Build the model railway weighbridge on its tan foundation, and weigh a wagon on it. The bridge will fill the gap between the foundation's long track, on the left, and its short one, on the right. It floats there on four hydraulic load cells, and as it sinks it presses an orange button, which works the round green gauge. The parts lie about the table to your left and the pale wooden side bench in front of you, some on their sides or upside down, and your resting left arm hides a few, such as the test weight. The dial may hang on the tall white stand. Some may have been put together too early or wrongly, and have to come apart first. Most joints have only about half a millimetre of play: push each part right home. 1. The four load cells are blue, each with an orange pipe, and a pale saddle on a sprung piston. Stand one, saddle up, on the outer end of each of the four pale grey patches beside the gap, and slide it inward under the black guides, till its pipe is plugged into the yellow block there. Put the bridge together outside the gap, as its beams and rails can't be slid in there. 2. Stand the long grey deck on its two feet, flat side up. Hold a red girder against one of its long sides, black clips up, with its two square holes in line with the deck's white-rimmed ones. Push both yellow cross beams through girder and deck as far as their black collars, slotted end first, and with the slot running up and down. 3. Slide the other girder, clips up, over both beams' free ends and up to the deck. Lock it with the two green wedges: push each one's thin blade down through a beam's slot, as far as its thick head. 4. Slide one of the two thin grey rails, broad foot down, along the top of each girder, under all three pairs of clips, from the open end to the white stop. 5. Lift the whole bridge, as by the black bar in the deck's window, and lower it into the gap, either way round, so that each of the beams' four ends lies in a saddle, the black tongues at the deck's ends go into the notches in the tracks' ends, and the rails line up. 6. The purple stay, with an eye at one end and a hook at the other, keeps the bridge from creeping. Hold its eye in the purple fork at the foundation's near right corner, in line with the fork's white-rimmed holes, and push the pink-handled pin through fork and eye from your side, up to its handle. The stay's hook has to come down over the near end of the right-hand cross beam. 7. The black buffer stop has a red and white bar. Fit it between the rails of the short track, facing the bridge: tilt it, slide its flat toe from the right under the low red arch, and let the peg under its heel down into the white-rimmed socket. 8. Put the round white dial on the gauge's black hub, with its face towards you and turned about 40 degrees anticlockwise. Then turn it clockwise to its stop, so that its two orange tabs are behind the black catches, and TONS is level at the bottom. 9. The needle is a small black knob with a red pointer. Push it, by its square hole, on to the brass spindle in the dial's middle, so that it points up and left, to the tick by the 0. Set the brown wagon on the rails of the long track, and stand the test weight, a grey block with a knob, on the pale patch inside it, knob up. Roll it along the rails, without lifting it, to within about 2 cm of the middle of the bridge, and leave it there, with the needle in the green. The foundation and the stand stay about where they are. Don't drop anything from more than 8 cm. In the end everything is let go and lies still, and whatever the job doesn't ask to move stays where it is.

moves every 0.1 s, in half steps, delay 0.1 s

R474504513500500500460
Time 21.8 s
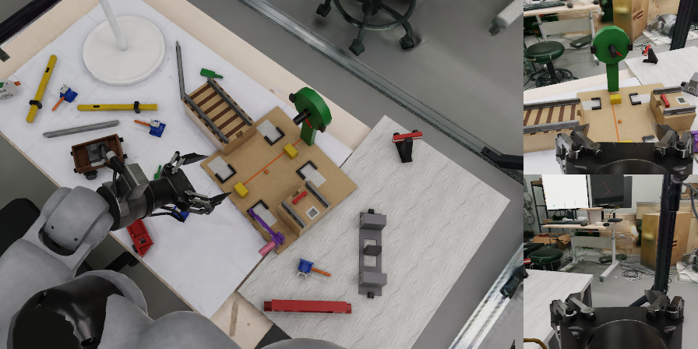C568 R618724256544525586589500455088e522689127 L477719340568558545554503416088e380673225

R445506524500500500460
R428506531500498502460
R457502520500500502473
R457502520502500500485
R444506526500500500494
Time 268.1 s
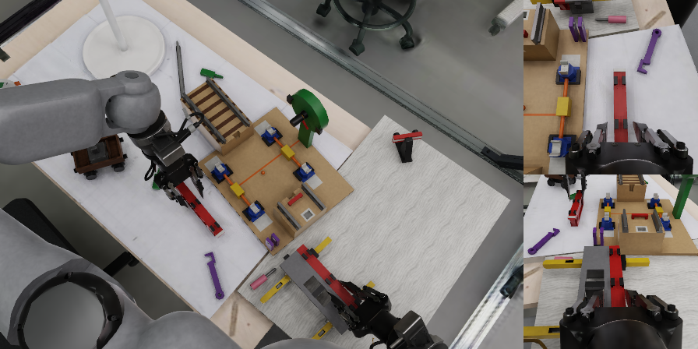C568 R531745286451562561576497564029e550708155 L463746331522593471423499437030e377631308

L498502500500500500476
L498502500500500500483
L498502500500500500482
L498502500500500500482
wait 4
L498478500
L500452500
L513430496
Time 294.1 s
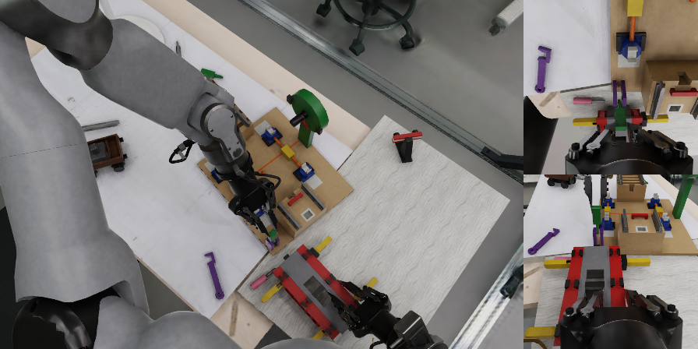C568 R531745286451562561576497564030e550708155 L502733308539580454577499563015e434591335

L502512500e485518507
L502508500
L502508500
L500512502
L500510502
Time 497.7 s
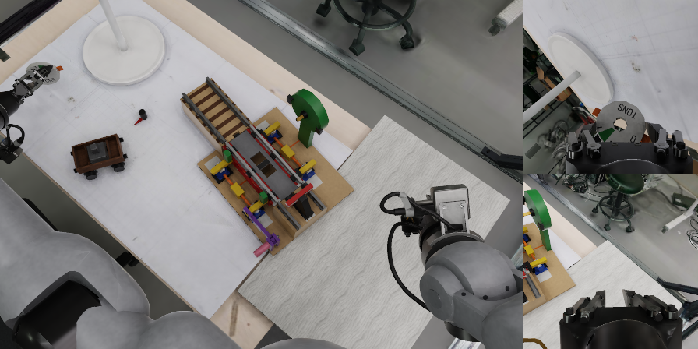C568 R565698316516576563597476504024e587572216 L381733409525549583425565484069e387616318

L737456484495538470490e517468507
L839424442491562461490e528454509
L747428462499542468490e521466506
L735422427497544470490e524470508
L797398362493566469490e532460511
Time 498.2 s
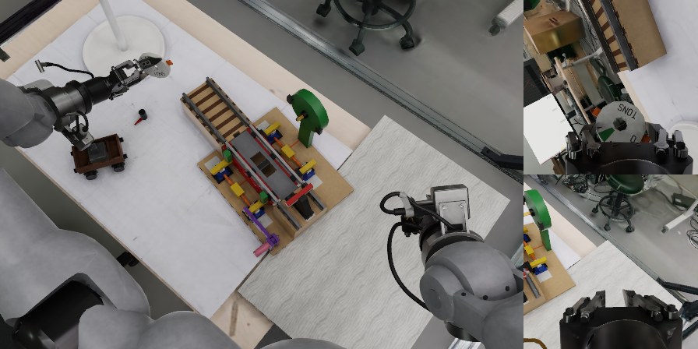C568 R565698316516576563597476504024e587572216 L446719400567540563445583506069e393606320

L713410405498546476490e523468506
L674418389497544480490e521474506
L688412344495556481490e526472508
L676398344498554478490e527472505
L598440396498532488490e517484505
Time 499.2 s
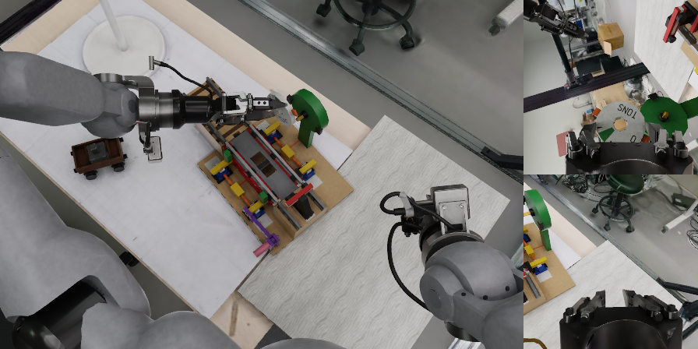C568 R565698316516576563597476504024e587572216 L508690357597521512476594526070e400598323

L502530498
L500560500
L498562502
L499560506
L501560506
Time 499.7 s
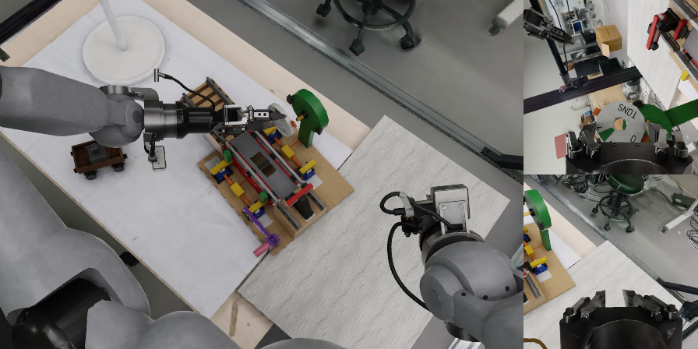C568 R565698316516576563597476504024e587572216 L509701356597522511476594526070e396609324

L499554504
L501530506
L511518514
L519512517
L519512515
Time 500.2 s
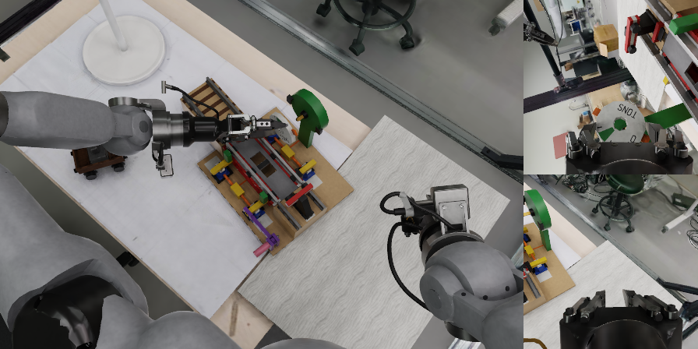C568 R565698316516576563597476504024e587572216 L510711358597521511477594526070e390624323

L516510511
L512510508
L510508509
L510506509
L510504509
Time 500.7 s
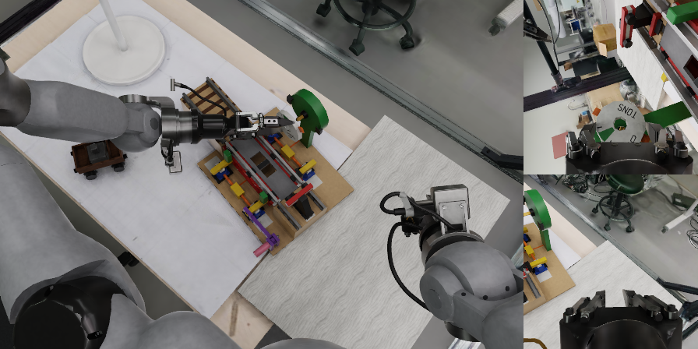C568 R565698316516576563597476504024e587572216 L513713361597521511476594526070e398623329

L510504509
L507504507
L505502505
hold
hold
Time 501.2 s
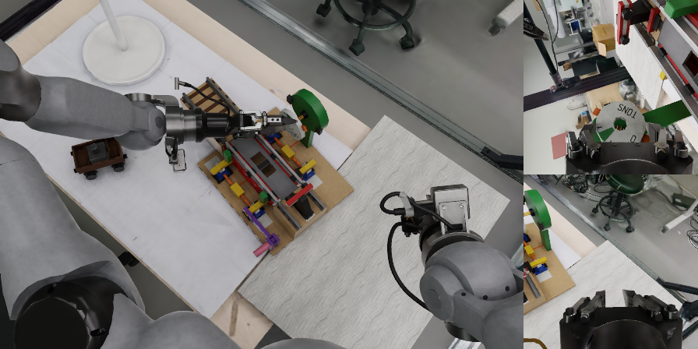C568 R565698316516576563597476504024e587572216 L515714362597522511476594526070e401623331

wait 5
L502500502500498500490
L505500505500496498490
L509500507
L514500508
L509500507
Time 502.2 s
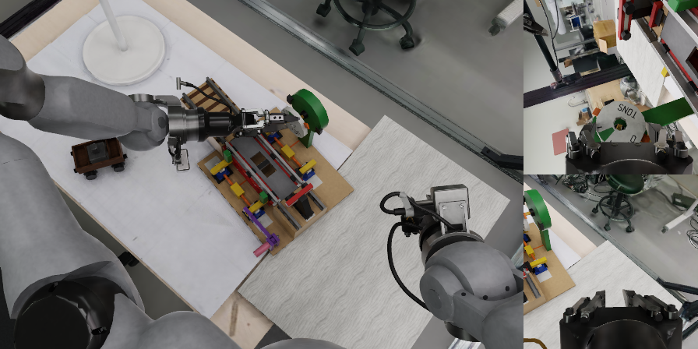C568 R565698316516576563597476504024e587572216 L516714363597521513477594525070e402623332

L507500505
L505500507
L507500507
L507500507
L510500509
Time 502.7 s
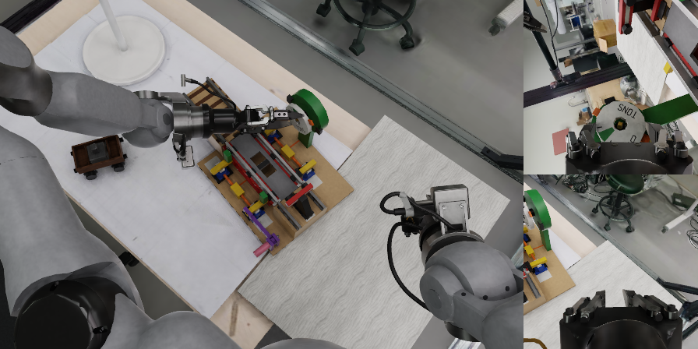C568 R565698316516576563597476504024e587572216 L518714365597521513477594526070e404623333

L510500509
L505500503
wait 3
L500502502
L503500504
L507500505
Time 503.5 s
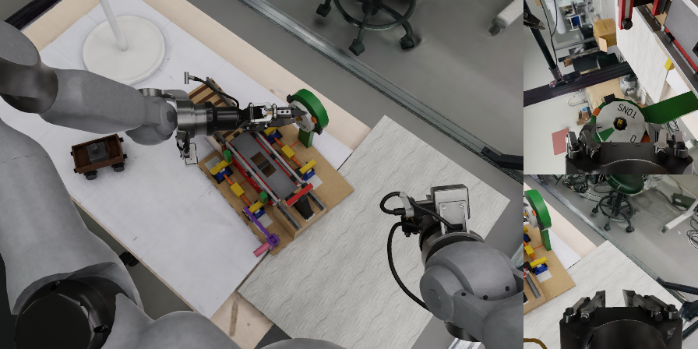C568 R565698316516576563597476504024e587572216 L520714366597521513477594526070e406623334

L509500507
L505500505
hold
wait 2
L500500500512500510490
L500500500524500520490
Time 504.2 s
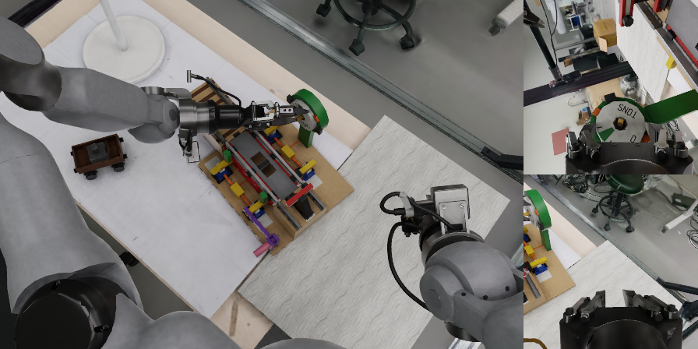C568 R565698316516576563597476504024e587572216 L521714367597522513476593527070e407622335

L500500500528500522490
L500500500528498522490
L500500500526498522490
L500498500526500522490
L500498500528500524490
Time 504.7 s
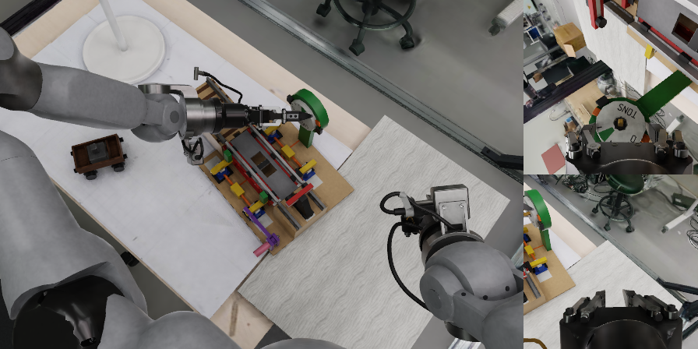C568 R565698316516576563597476504024e587572216 L521715367591536520459577549070e403616331

L500500500526500524490
L500500498514500512490
hold
hold
hold
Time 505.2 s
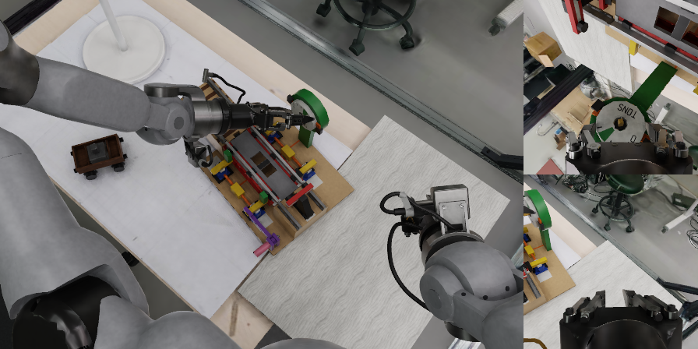C568 R565698316516576563597476504024e587572216 L521715367586543526450564559070e405610331

L498500500505500505490
L500500500510500509490
L500500500512500508490
L500500500512500508490
L500500500510500510490
L500500500510500510490
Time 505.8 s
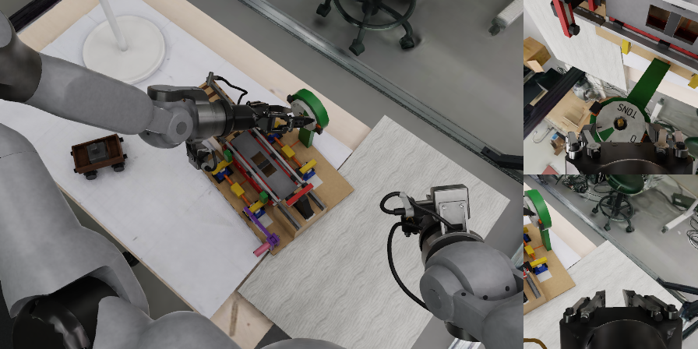C568 R565698316516576563597476504024e587572216 L521715367583547530446555564070e407607331

L500500500512500508490e502494498
L500500500512500508490e497498496
L500500500505500505490
hold
hold
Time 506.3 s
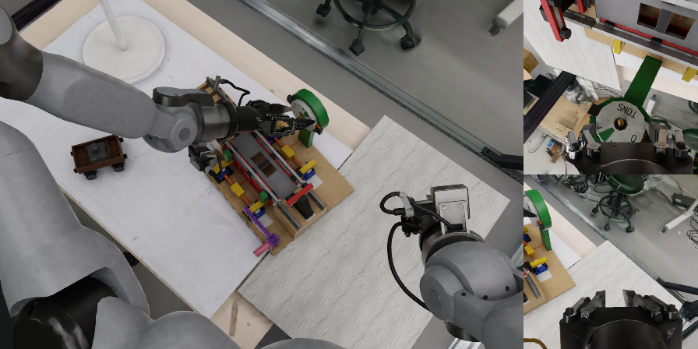C568 R565698316516576563597476504024e587572216 L521715367580550533443547568070e408604331

hold
hold
L500500500500500500516
L500500500500500500516
L500500500500500500514
L500500500500500500505
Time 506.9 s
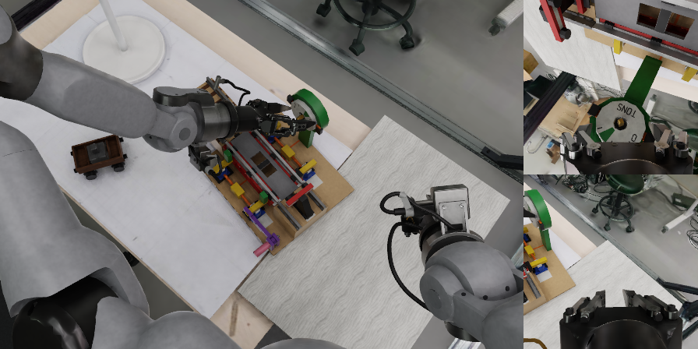C568 R565698316516576563597476504024e587572216 L521715367580550533443546568082e408604330

hold
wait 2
L478488492
L457474483
L449462474
L449456472
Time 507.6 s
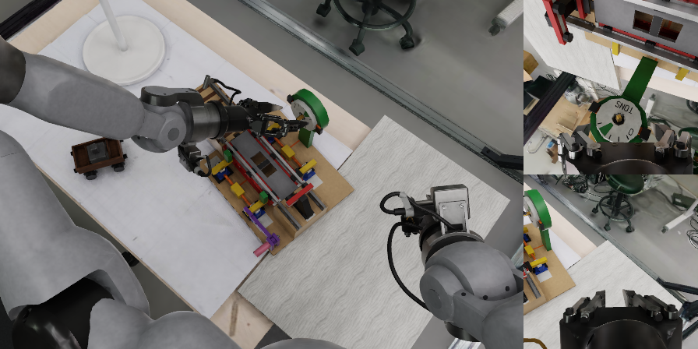C568 R565698316516576563597476504024e587572216 L516712365580550533443546568085e404600326

L454440465500500500460e484428444
L458430458500498500460e491416435
L479454473500498500460
L494486489500500500477
L499500496500500498489
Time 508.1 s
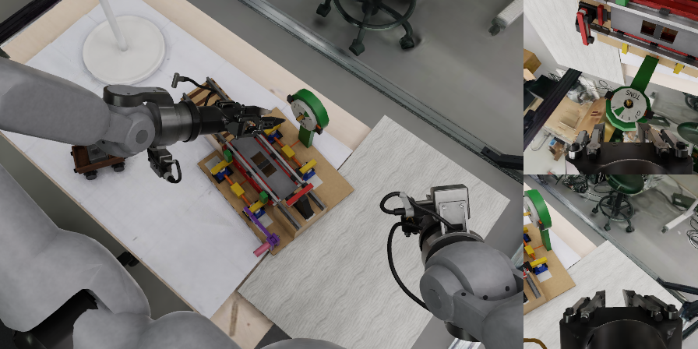C568 R565698316516576563597476504024e587572216 L507700358580550534443546568039e402585315

hold
hold
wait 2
L482512513501498504500e496502499
L431544550505492515500e485512496
L362584593509482529500e473524495
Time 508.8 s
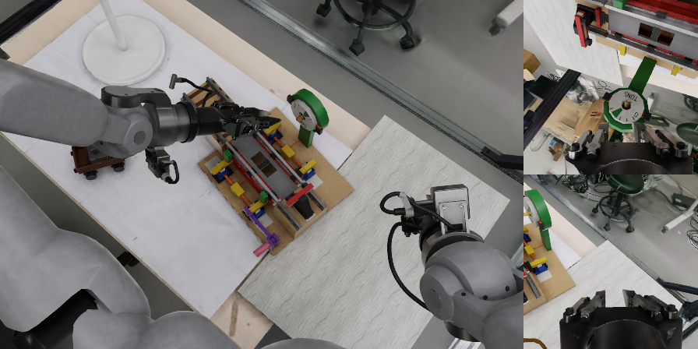C568 R565698316516576563597476504024e587572216 L503702360578552535441544568032e400586315

L296616614511476539500e462536494
L250636605508474547500e458544493
L230638583505476552500e461546495
L243622552502480548500e467544496
L285594526501486540500e475536496
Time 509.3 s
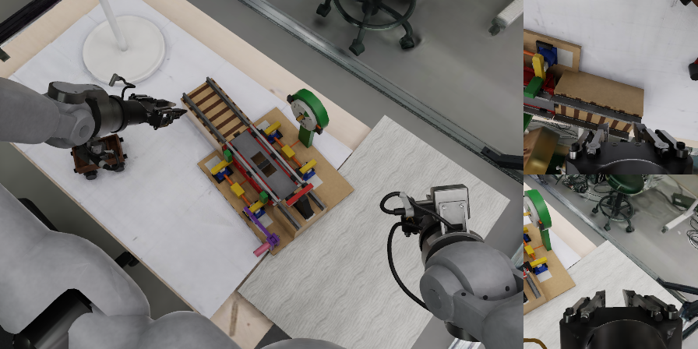C568 R565698316516576563597476504024e587572216 L448734382546573550419512557032e392595313

L364556509500492526500e486524498
L444520505500496510500e494510499
L489504504
L499500504
hold
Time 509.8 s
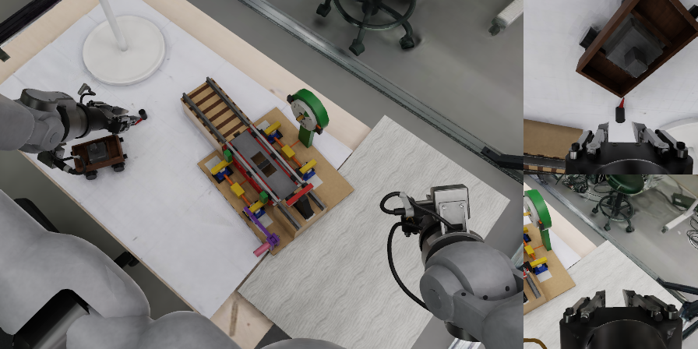C568 R565698316516576563597476504024e587572216 L425744384532579552415499553032e389600313

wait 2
L504512510500514500500
L507524517500526500500
L497518517502516502500
L497514517502508502500
L506516513500508500500
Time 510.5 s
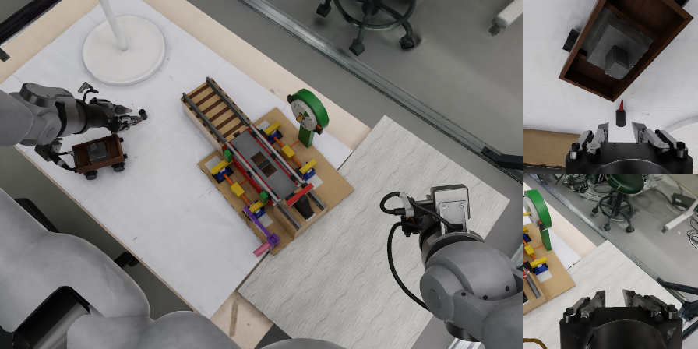C568 R565698316516576563597476504024e587572216 L426748386538579548422499563032e387605314

L506518513
L504512511500504500500
L503510508
L503510508
L505510505
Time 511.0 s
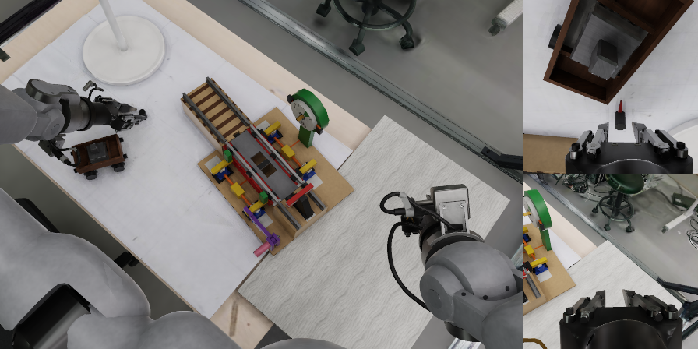C568 R565698316516576563597476504024e587572216 L427751388540579546425500566032e386610315

L503510506
L503510508
L501508506
hold
hold
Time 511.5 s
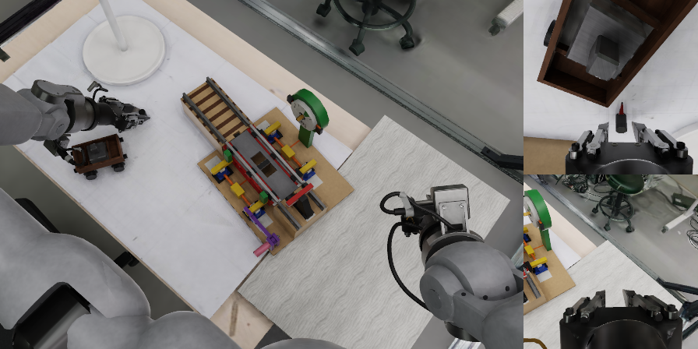C568 R565698316516576563597476504024e587572216 L428753390540579546425500566032e385613315

L500500500500500500468
L500500500500500500468
L500500500500500500480
L500500500500500500486
L500500500500500500486
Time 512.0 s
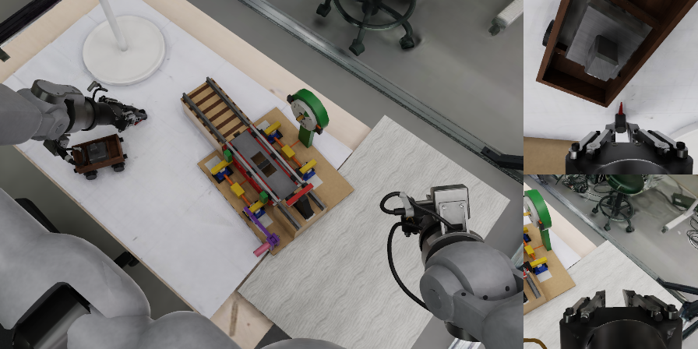C568 R565698316516576563597476504024e587572216 L428753390540579546425500566015e386611315

L500500500500500500486
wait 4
L500470500
L500440500
L508422499497492494490
L517422491492486487490
L526434483487482482490
L528446485484478480490
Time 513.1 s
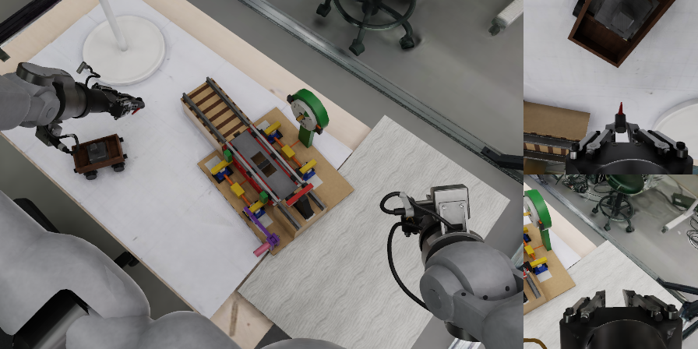C568 R565698316516576563597476504024e587572216 L430737389542579546420507560015e388599312

L532454484482476477490
L530454487482476477490
L528460487482476479490
L530464487482476479490
L532470484482476477490
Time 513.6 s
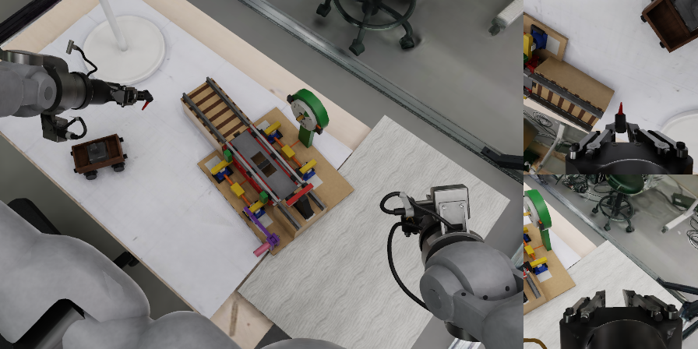C568 R565698316516576563597476504024e587572216 L438726386547577543413533537015e389592307

L530472487480476477490
L530478485480478479490
L531480489480478479490
L530486487478476479490
L529488489480476479490
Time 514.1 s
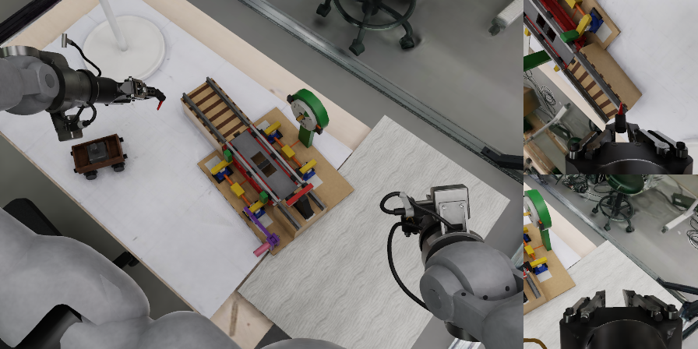C568 R565698316516576563597476504024e587572216 L446719383553575540417555509015e388590304

L532488486480478479490
L530492485478478479490
L530496485476478480490
L530496485476478480490
L532496486478478479490
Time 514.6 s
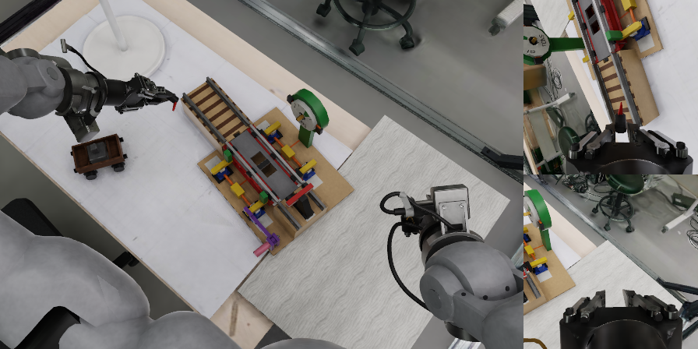C568 R565698316516576563597476504024e587572216 L453717381559572537430568479015e387590303

L534496486476480480490
L534498486474480480490
L533496488477478482490
L532498486477480482490
L534498484474482480490
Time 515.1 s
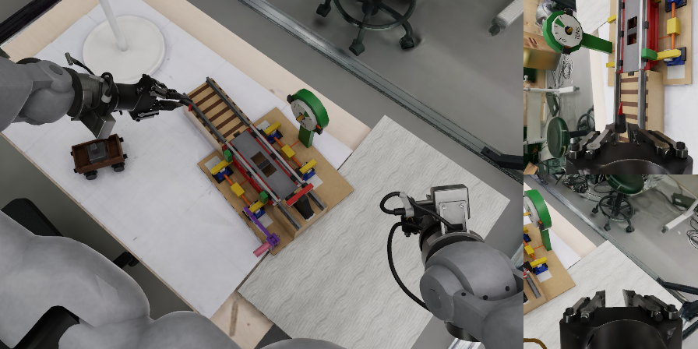C568 R565698316516576563597476504024e587572216 L461716378564569534450571450015e386593304

L532498486474480480490
L533498488475480482490
L534500486475482482490
L532498486474482480490
L532500484473480482490
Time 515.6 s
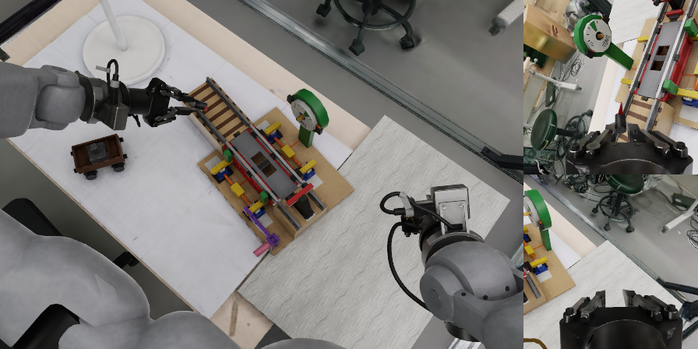C568 R565698316516576563597476504024e587572216 L469715376570565531474563427015e385596305

L530500485473480482490
L532500484473482482490
L532502484471484483490
L532500486471484483490
L530500487471482485490
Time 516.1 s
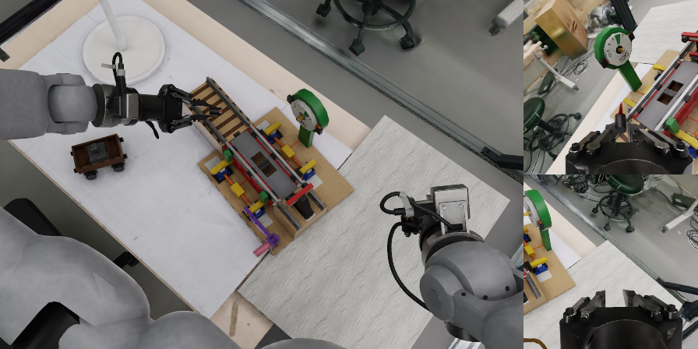C568 R565698316516576563597476504024e587572216 L476716373575560527497543410015e384599307

L529500489471482485490
L532500484471484483490e490526502
L532500486471484485490
L530500487471484485490
L530500487469484485490
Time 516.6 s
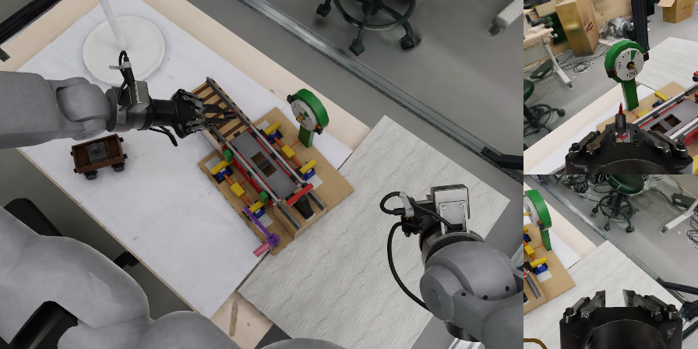C568 R565698316516576563597476504024e587572216 L483716370580556523517516403015e383605308

L530500487469484485490
L532498486469486485490
L532500486469486485490
L533500488469486485490
L531500489469486485490
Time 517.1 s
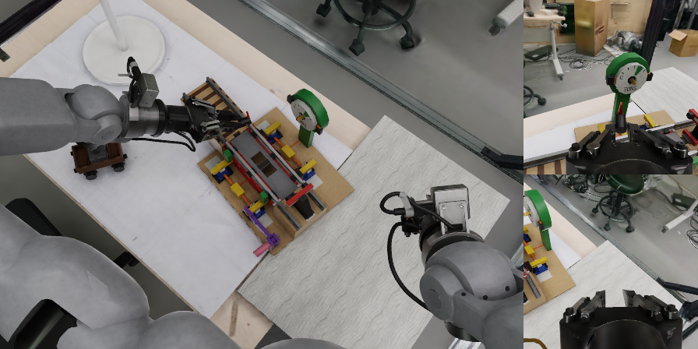C568 R565698316516576563597476504024e587572216 L491717367584551519532484407015e382610310

L531498491469486485490
L531498489467486485490
L531498489467488487490
L531498489467488487490
L531496491467488485490
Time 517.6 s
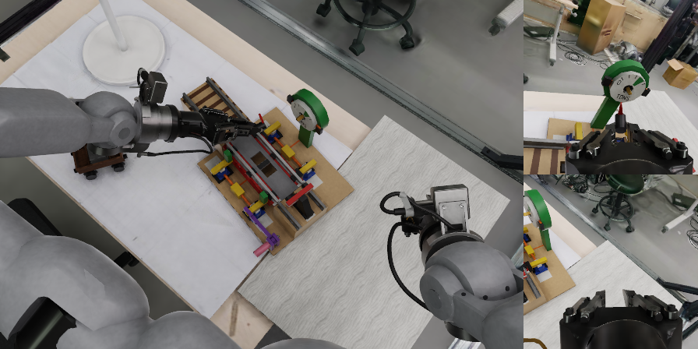C568 R565698316516576563597476504024e587572216 L498718363588545516539452421015e381617311

L530496487467488487490
L531496489467488487490
L532494486467490487490
L530496497476494490490
L526496508489496494490
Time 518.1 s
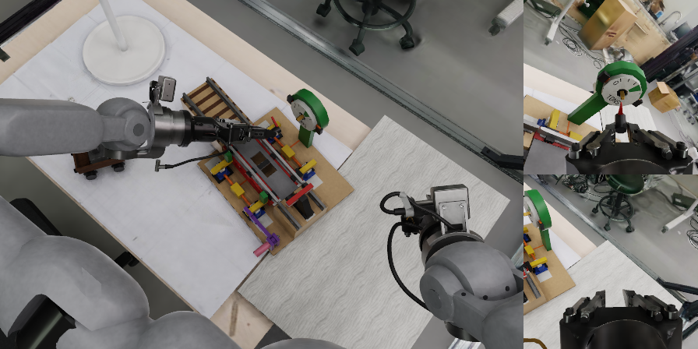C568 R565698316516576563597476504024e587572216 L506718360591540513539427444015e381623313

L520496511493498497490
L515496508496498499490
L514496510496498499490
L513498506
L514496508495498497490
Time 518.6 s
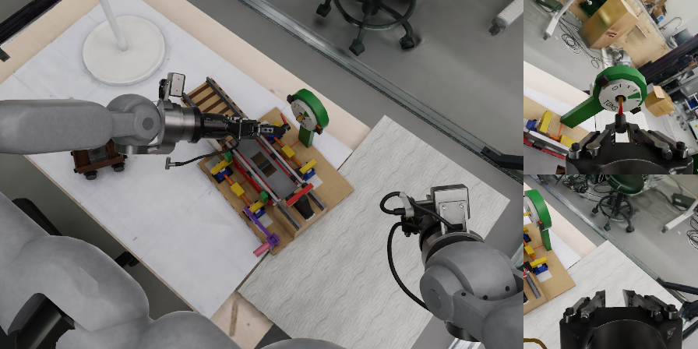C568 R565698316516576563597476504024e587572216 L510718362592538512539423449015e382628314

L511498506
L511498504496498499490
L507498503
L502498502
hold
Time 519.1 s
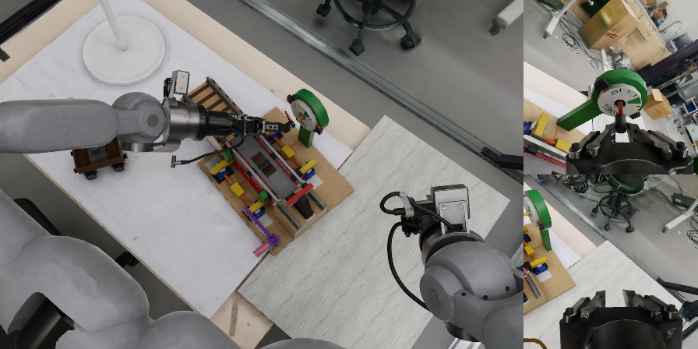C568 R565698316516576563597476504024e587572216 L512717363592537512538421452015e382630315

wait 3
L504498501
L507498503
L505500507500500502490
L505500507
L507498507
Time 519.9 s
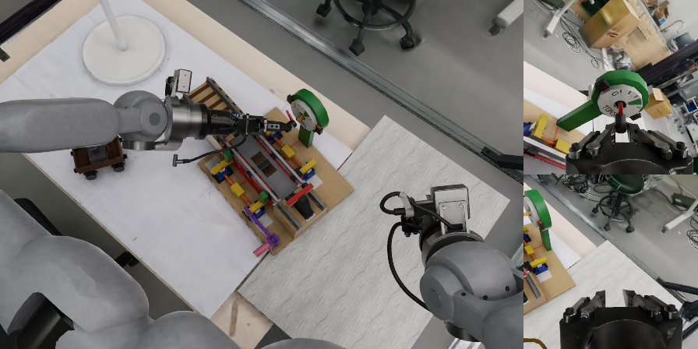C568 R565698316516576563597476504024e587572216 L513717363592538512539421452015e382631315

L509498507
L505498505
L507498507
L508500509
L507500505
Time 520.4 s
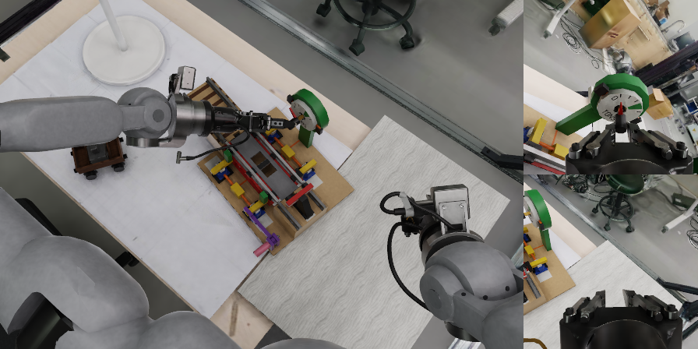C568 R565698316516576563597476504024e587572216 L515717365592538512539421452015e383633315

L502500502
hold
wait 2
L502500502
L503500504502500502490
L505500505
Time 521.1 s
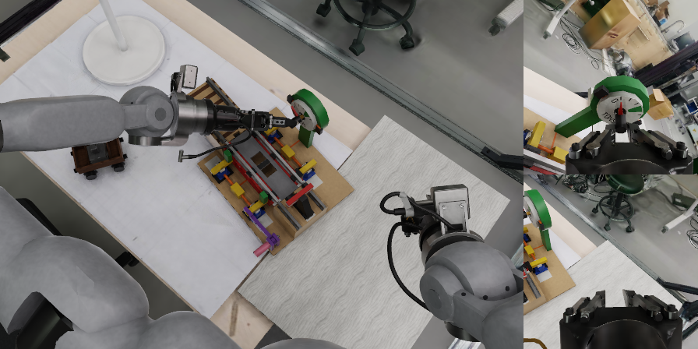C568 R565698316516576563597476504024e587572216 L515717365592538512539422452015e383634316

L509500507
L509500507
L505500503
hold
hold
